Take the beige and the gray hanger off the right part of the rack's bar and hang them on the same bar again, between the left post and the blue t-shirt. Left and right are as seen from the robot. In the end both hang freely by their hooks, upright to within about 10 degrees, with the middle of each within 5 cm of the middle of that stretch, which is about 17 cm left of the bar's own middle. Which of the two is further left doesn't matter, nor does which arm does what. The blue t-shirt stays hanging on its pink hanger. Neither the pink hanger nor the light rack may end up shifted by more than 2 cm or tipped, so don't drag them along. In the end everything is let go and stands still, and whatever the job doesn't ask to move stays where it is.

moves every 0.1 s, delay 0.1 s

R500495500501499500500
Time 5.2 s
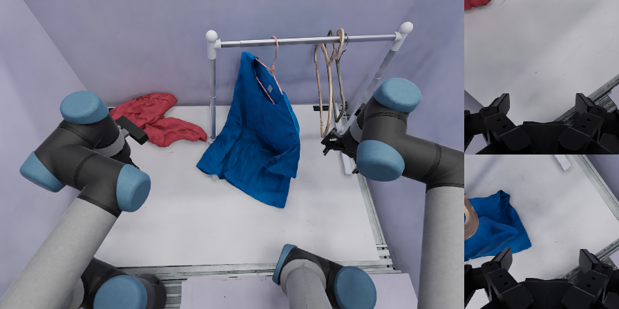C562 R579668333500600501578500437085 L427674325499600495578498437085

R500490500502498499500
R500477500504494498491
R499467499505492498491
R499451499508488497482
R499443499509486496490
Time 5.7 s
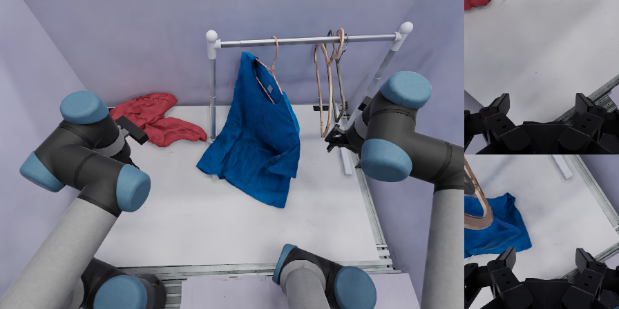C562 R579657333502600508583502445075 L427674325499600495578498437085

R499439502510484495481
R498441506510485495490
R498448516510485496483
R498455524510486496491
R497464539509486496485
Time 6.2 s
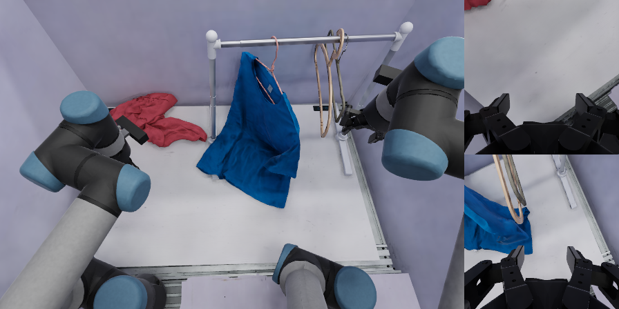C562 R579629340506596527595503469047 L427674325499600495578498437085

R496469548509486496492
R495476558508486496486
R496479561508487497494
R496484555507489497490
R496486547506490498500
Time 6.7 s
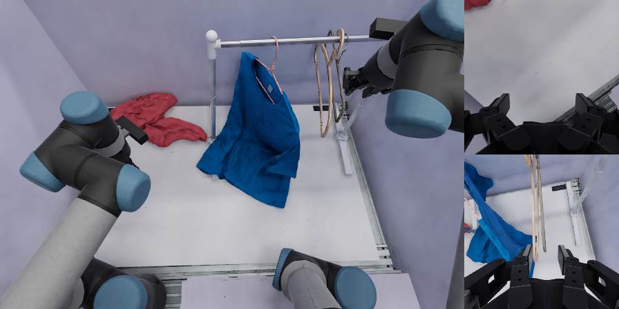C562 R577619363504592540599501488034 L427674325499600495578498437085

R497492530504493498494
R498495521503495499500
R499499508
R498500504
hold
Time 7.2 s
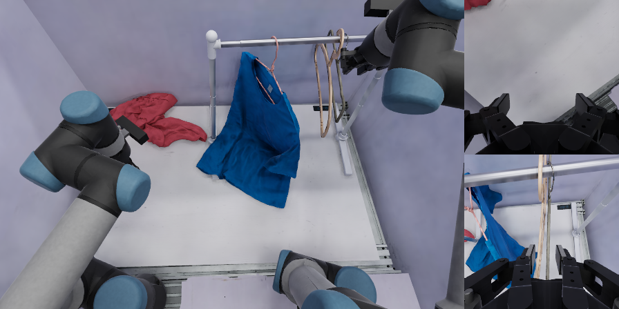C562 R576616372503590544600500495028 L427674325499600495578498437085

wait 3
R500505502498500500500
R501509503497501500500
R503519506494501501500
R504527508492501501500
R505536511490501501500
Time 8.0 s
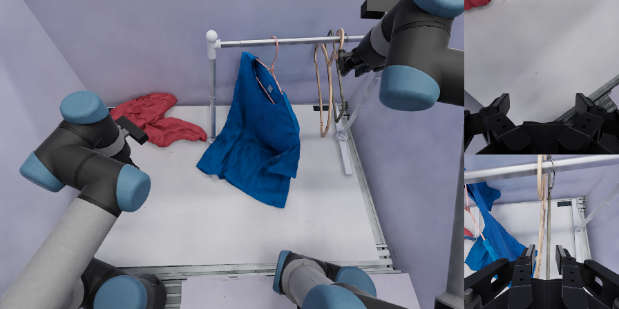C562 R576622374503592539600500494028 L427674325499600495578498437085

R505539512490502501500
R504538511493501501500
R502534509497501501500
R501525506
R501519505
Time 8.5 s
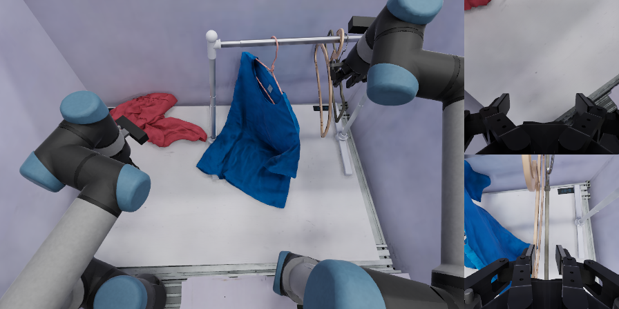C562 R578637379503595531600500492028 L427674325499600495578498437085

R500510502499500500472
R500506501499500500472
R500502500499500500475
R500502500500500500490
R500502500500500500494
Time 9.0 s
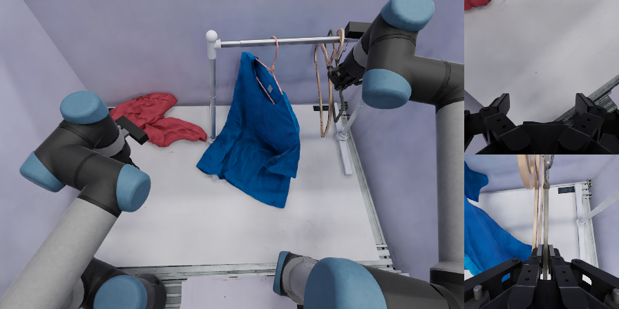C562 R578639379503595530600500492006 L427674325499600495578498437085

R500502499500500500494
R500501499499500500494
hold
hold
R501496500
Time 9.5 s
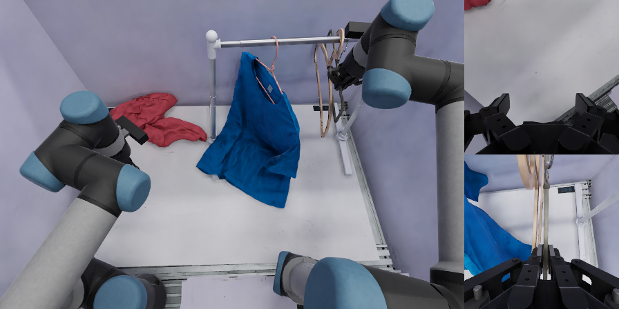C562 R578639379503595530600500492006 L427674325499600495578498437085

R502491501
R503483502
R504479502
R503481495
R503488488
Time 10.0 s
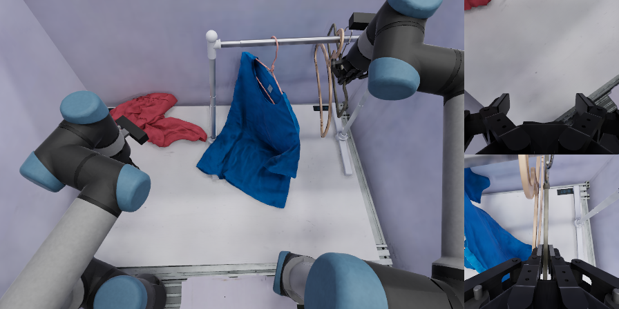C562 R578632379503595530600500492006 L427674325499600495578498437085

R501495473
R500498463
R498500448
R497500441
R496500432
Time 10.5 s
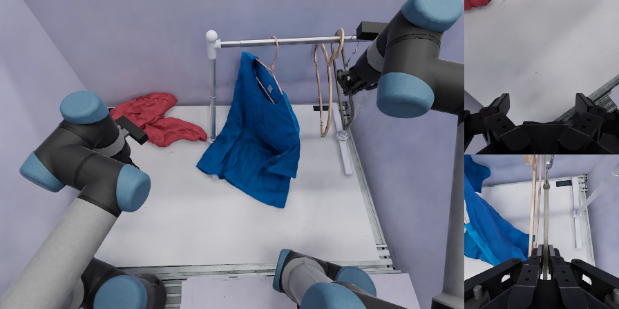C562 R578631361503595530600500492006 L427674325499600495578498437085

R494499428
R495499433
R495499441
R496492454
R495486460
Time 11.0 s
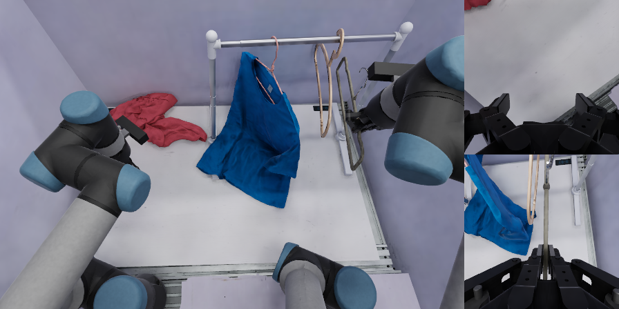C562 R577630333503595530600500492006 L427674325499600495578498437085

R493474466
R492466467
R487466473501498500494
R483473477501497500494
R473484484500494500494
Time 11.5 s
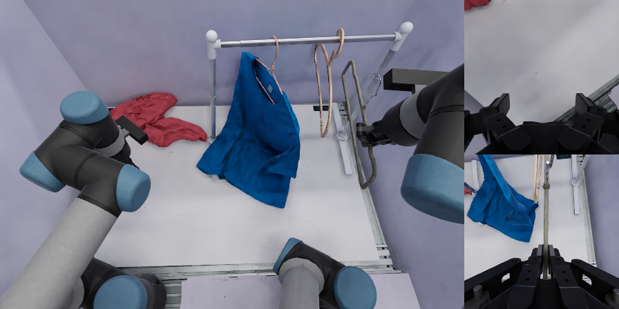C562 R572617319502595530600500494006 L427674325499600495578498437085

R466489487500493500494
R452497492500490500494
R443500494501488500494
R441503496500487500494
R446504497500488500494
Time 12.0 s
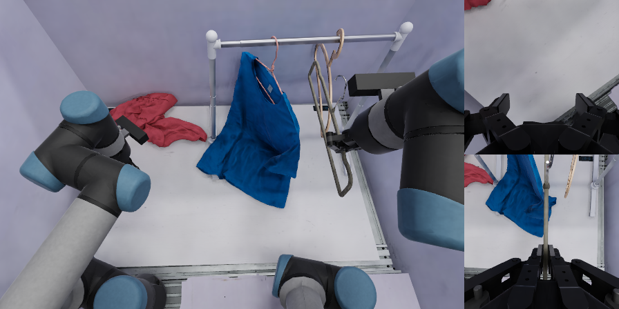C562 R551615314497595530599500511006 L427674325499600495578498437085

R458509503500491500494
R467512508500493500494
R479521517500496500494
R484527523
R489531530
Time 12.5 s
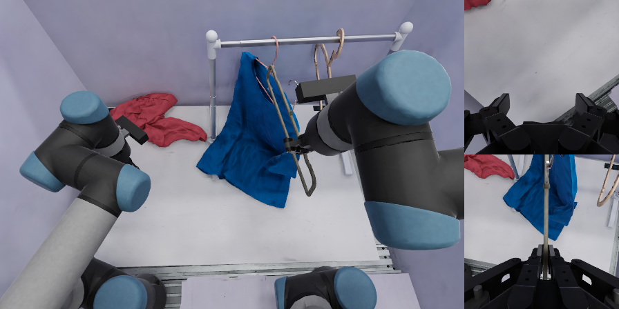C562 R536622319494595530598500521006 L427674325499600495578498437085

R491529534
R492521540
R492513543
R490505552
R488502559
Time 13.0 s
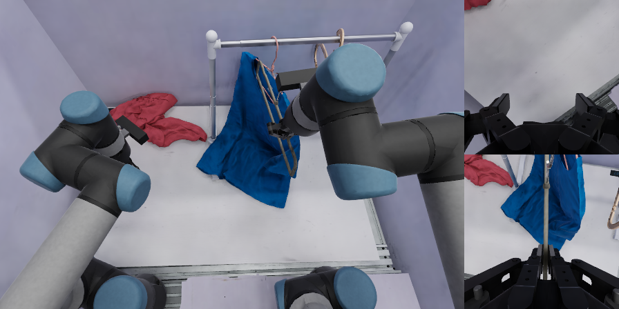C562 R532630337494595530598500521006 L427674325499600495578498437085

R488500557
R490500550
R494499534
R496499523
R498499510
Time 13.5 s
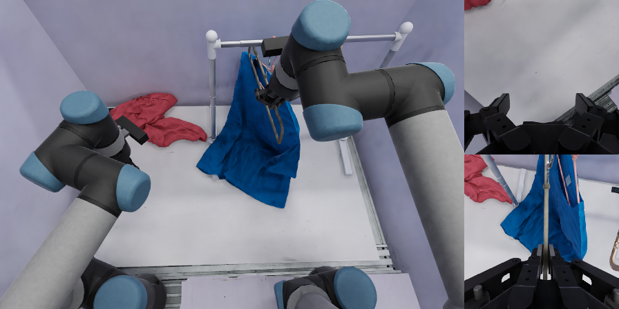C562 R527630357494595530598500521006 L427674325499600495578498437085

R499500504
hold
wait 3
R499499506
R498499511
R495499523500499500494
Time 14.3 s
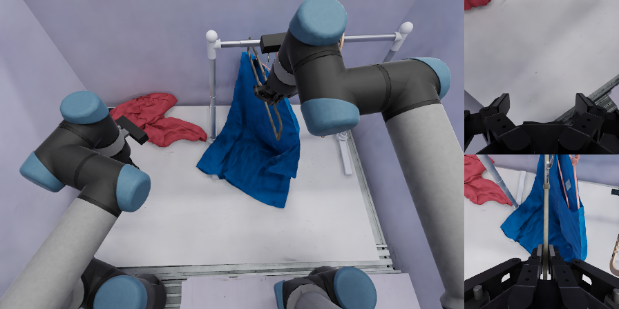C562 R526630360494595530598500521006 L427674325499600495578498437085

R493499531
R492499536
R493499534
R495504525
R497509516
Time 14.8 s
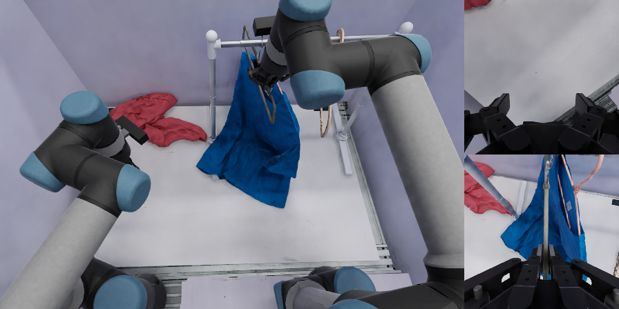C562 R523630374494595530598500521006 L427674325499600495578498437085

R499515506
R500519501
R500518498
R500515498
R500508499
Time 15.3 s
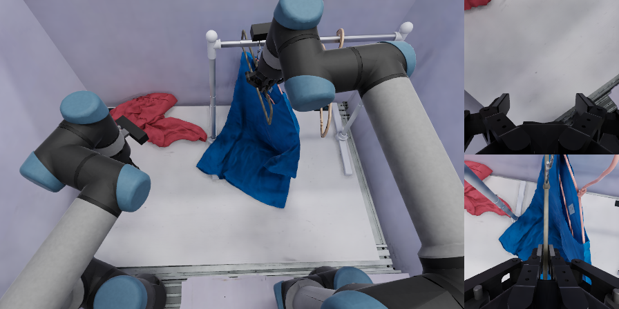C562 R523637374494595530598500521006 L427674325499600495578498437085

R500504499
hold
hold
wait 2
R500500500501500500520
R500500500501500500520
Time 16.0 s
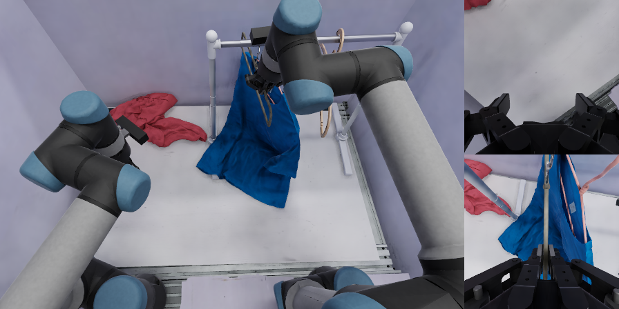C562 R523638374494595530598500521006 L427674325499600495578498437085

R500500500500500500520
R500500500500500500508
hold
hold
hold
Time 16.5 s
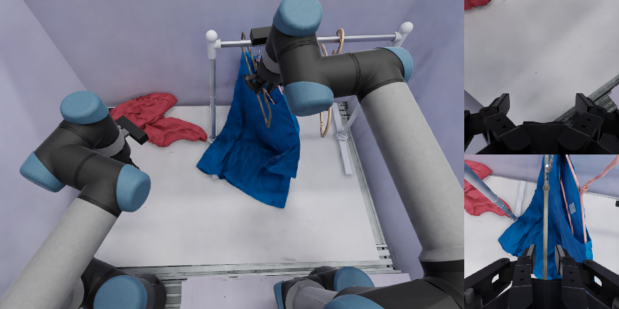C562 R523638374494595531598500521026 L427674325499600495578498437085

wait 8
R501495499
R501490497
R502478493
R502468491
R507466491
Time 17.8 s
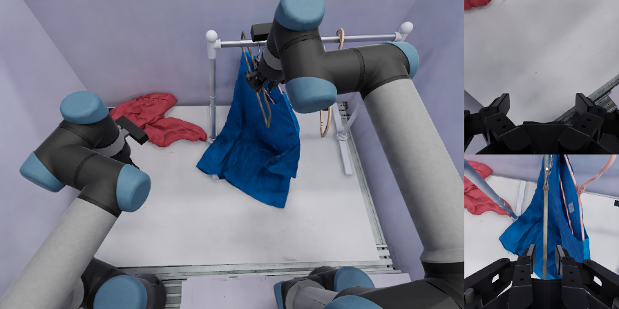C562 R523631372494595530598500521026 L427674325499600495578498437085

R510470493501501500500
R519480496501503500500
R525486499502504500500
R539495504503507500500
R548499506504508500500
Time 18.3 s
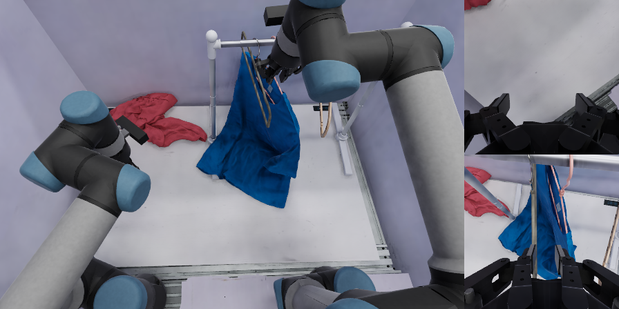C562 R534623372496594533599499515026 L427674325499600495578498437085

R560502509505511501500
R565503510506511501500
R567503510506512500500
R565503510505511500500
R555502508504510500500
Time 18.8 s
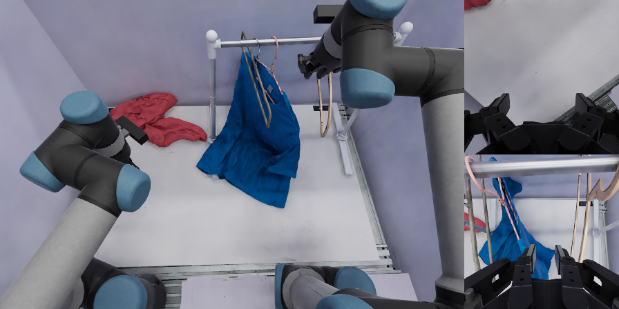C562 R560625377501592540600499499026 L427674325499600495578498437085

R546502507504508500500
R530501504503505500500
R521500502502503500500
R509500500
R505500499
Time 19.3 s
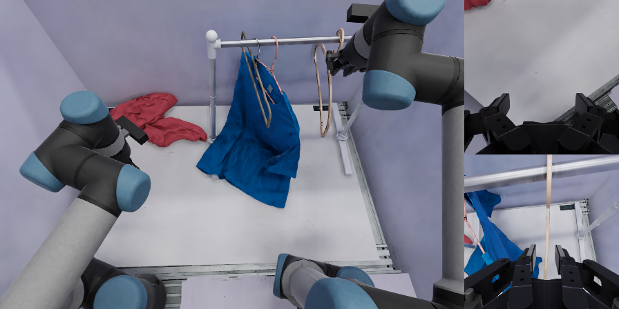C562 R573625380504590543600500491026 L427674325499600495578498437085

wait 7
R500503501499500500500
R500507502498500500500
R500516505494501501500
R500524507491501501500
R500531509490501501500
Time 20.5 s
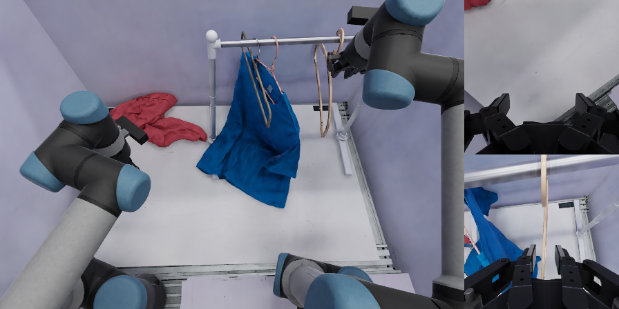C562 R574631381504593536600500490026 L427674325499600495578498437085

R501534510491500501500
R500532510494500500500
R500531510496500500500
R499523507
R500517505
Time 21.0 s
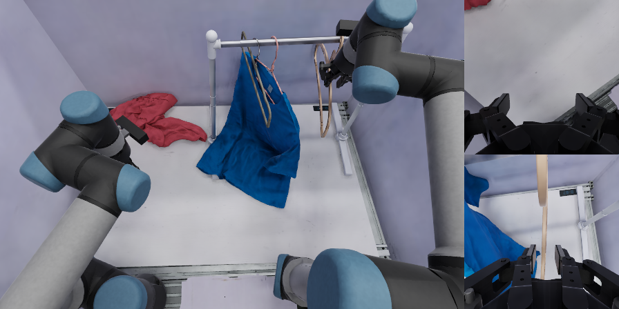C562 R575643385504595530599499490026 L427674325499600495578498437085

R499509502500500500474
R499506502500500500474
R499503501500500500476
R499501501500500500491
R499501501500500500494
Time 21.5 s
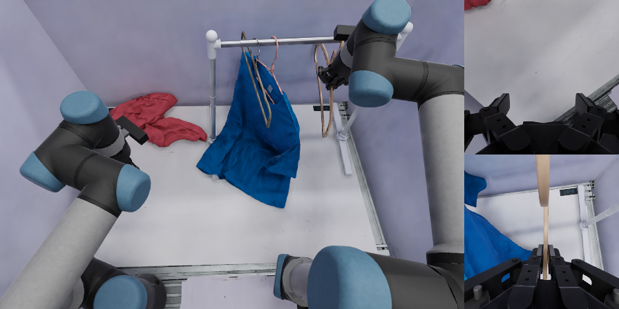C562 R575645385504595530599499490006 L427674325499600495578498437085

R499501501500500500494
R499501501499500500494
hold
R499501501
R499502501
R499502501
R499501501
hold
R499502500
R499502500
R498497498
R498492495
R498485490
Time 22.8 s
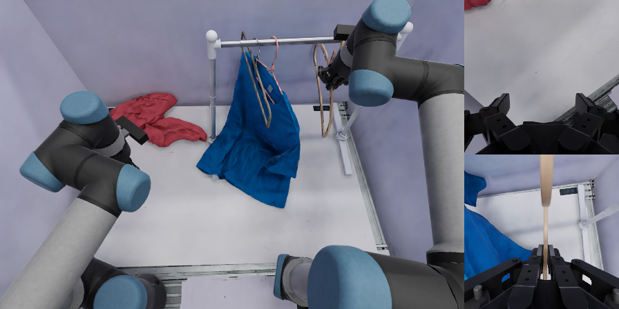C562 R574644385504596529599499490006 L427674325499600495578498437085

R498480486
R497475480
R497473476
R496473465
R496473457
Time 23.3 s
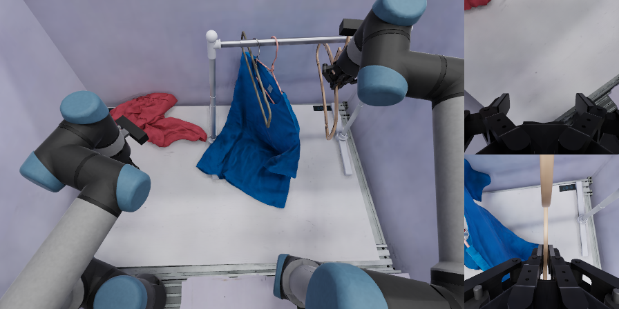C562 R573634375504596529599499490006 L427674325499600495578498437085

R494474444
R493475436
R492474430
R493471430
R493464433
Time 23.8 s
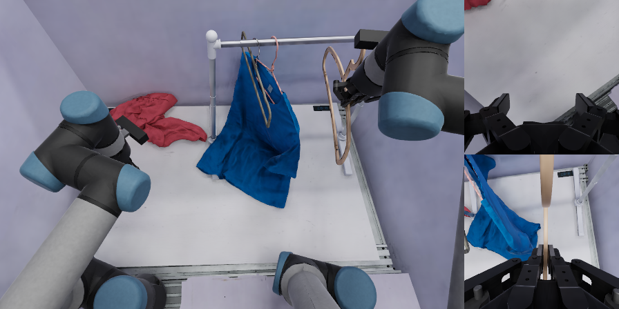C562 R571622347504596529599499490006 L427674325499600495578498437085

R494458436
R492456443501499500494
R491459448
R484466458501497500494
R479471465501495500494
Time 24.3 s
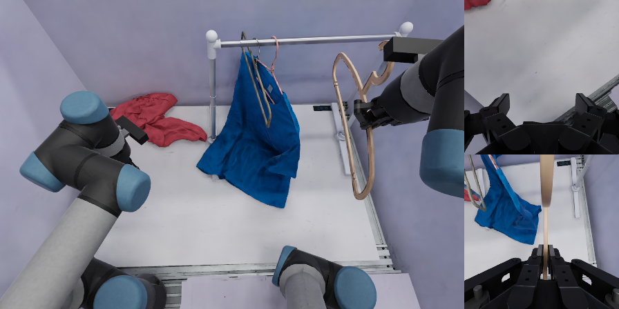C562 R568604321503595530600499491006 L427674325499600495578498437085

R470479475501491500494
R463483480501489500494
R451489487502486500494
R443492492502484500494
R444499498502484500494
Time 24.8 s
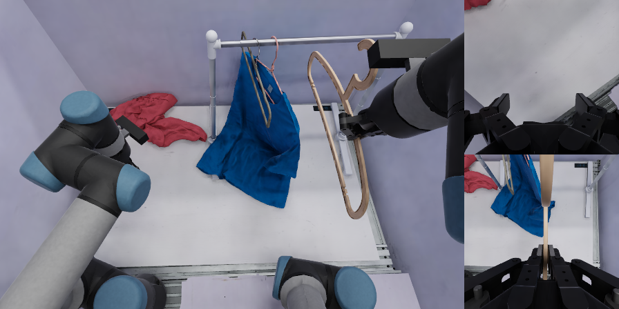C562 R550597312497595533600500510006 L427674325499600495578498437085

R449502503501485500494
R458510510501489500494
R463515516501491500494
R472525526501494500494
R477531533501496500494
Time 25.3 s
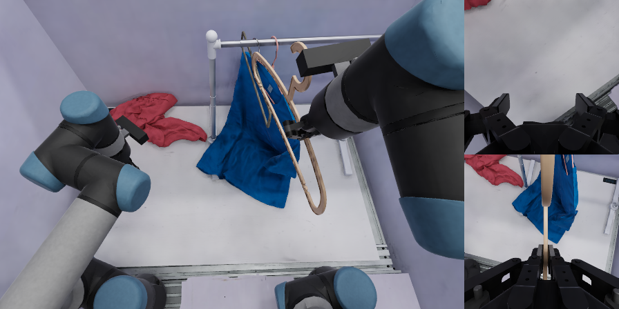C562 R530602316491594533596499527006 L427674325499600495578498437085

R481541543
R483547549
R484548555
R484544557
R482534559
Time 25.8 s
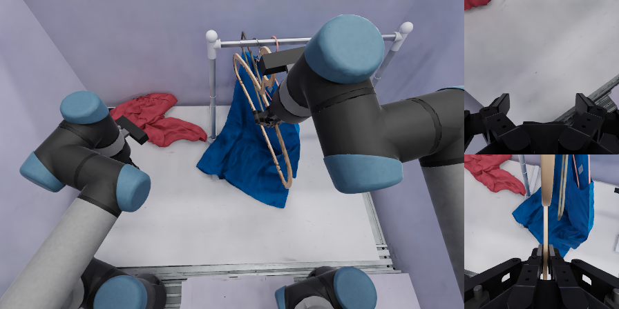C562 R522622338491594534596499528006 L427674325499600495578498437085

R482526559
R484517553
R486514547
R490508532
R493506522
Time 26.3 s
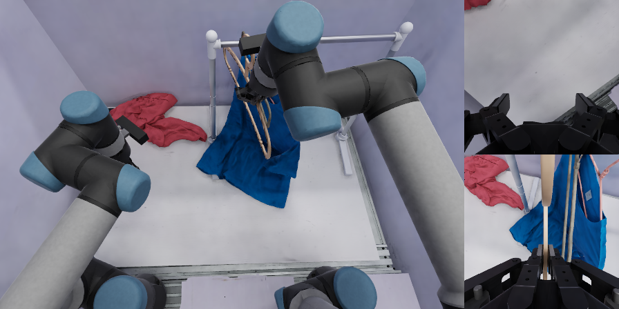C562 R515630361491594533596499528006 L427674325499600495578498437085

R497502509
R498501504
hold
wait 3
R498501504
R497503508
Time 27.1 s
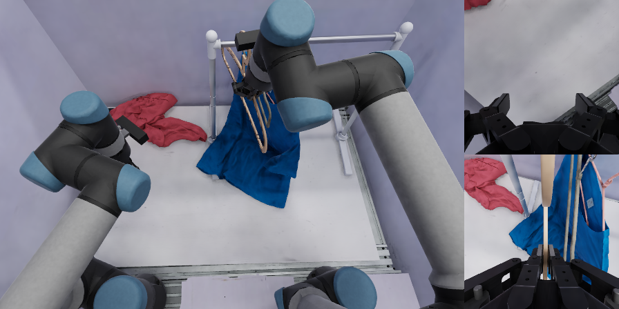C562 R514631364491594534596499528006 L427674325499600495578498437085

R495508517
R494512524
R493515527
R493516526499500500494
R494516521
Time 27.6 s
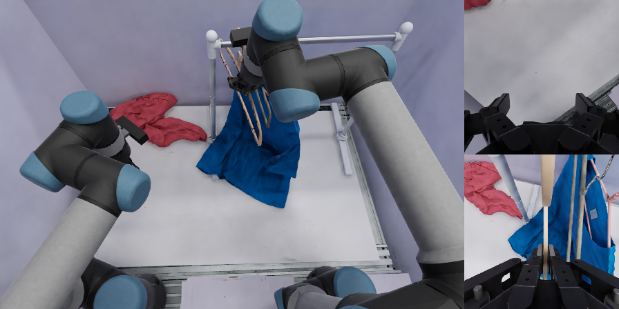C562 R511636373491594533596499528006 L427674325499600495578498437085

R495516517
R497516513
R497517511
R497515509
R498513508
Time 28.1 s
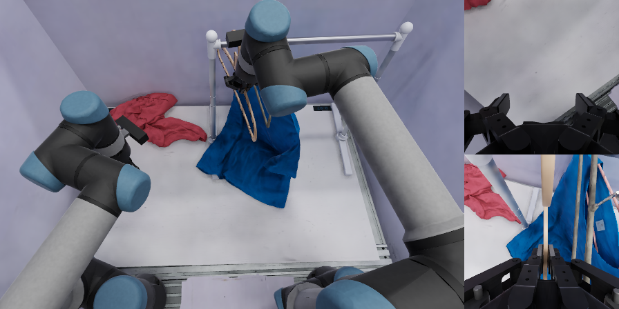C562 R508643380491594533596499528006 L427674325499600495578498437085

R499508504
R500505501
R500503500
R500502500
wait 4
R500501499500500500514
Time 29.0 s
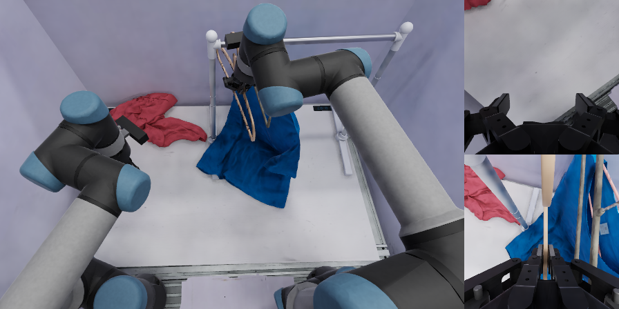C562 R508645381491594533596499528006 L427674325499600495578498437085

R500501499500500500512
R501496498500500500512
R501491497
R502480493
R503470490
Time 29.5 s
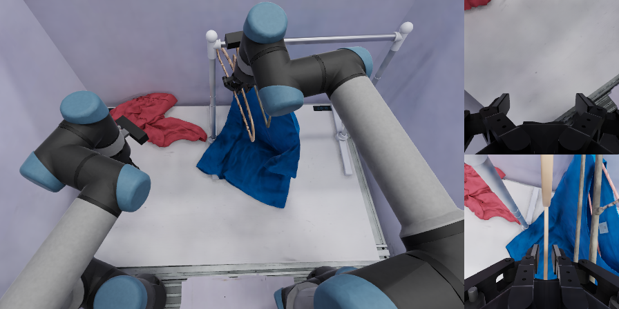C562 R508641379491594532596499528018 L427674325499600495578498437085

R504461485
R505457482502500501500
R506460478505500502519
R507464475508499502519
R509469470511499503540
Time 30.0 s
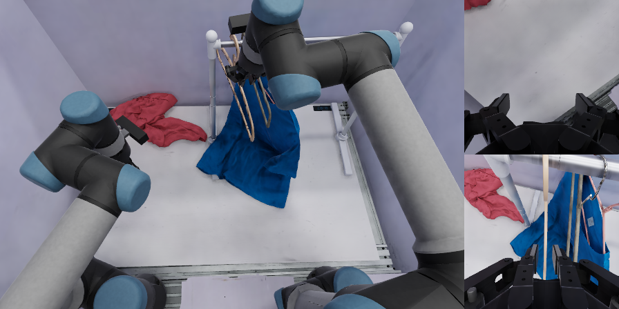C562 R511625370489592538596500529034 L427674325499600495578498437085

R511470466513499503531
R510474468512499504540
R509477472511499503532
R507484482507499502526
R505489487505500501514
